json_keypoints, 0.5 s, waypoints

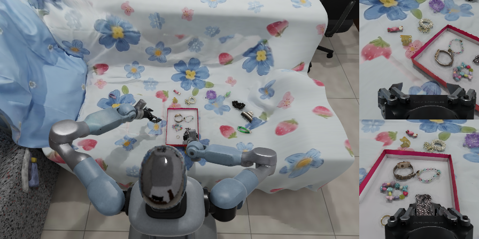R 516 -97 40, 71 9 -70, 13 -99 0, 30. L 598 113 109, 40 -46 -79, -75 -66 0, 90. Camera -137 -48 1365, 49 1 -87, 1 -100 0
{"right": {"points": [430.3, -107.4, 123.5, 512.5, -71.6, 39.9, 519.0, -121.5, 40.1]}, "left": {"points": [549.7, 168.4, 203.5, 556.5, 76.6, 109.1, 639.1, 148.7, 108.6]}}

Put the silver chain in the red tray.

{"right": {"points": [429.2, -105.1, 118.4, 510.3, -59.1, 35.0, 519.3, -128.6, 34.9]}, "left": {"points": [549.8, 168.5, 203.5, 556.2, 76.5, 108.9, 639.5, 149.1, 108.5]}}
